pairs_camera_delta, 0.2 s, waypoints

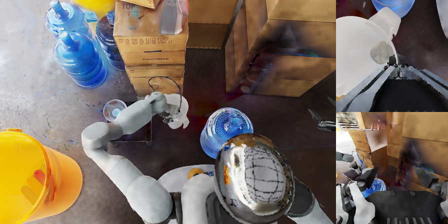R 581 -33 844, -47 -69 55, 87 -47 15, 92. L 30 53 1335, 27 34 90, -28 92 -26, 5. Camera 1514, 0 -35 -94

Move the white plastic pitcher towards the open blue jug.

L: position x=-1 y=-5 z=-5 rotation rx=+0.3 ry=-0.2 rz=-0.1 grip=-5
